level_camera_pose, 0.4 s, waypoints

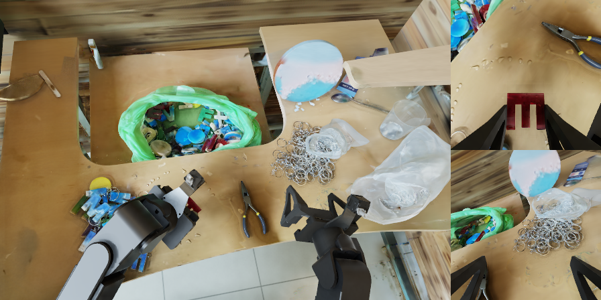R 235 601 196, -9 36 93, 95 30 -3, 99. L -17 641 172, 41 82 40, 71 -1 -71, 41. Camera 750, 9 90 43, 100 -10 0
R559650299491536593595530497099 L496660293541582540571499429041

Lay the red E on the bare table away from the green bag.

L496658293542581541570500429035
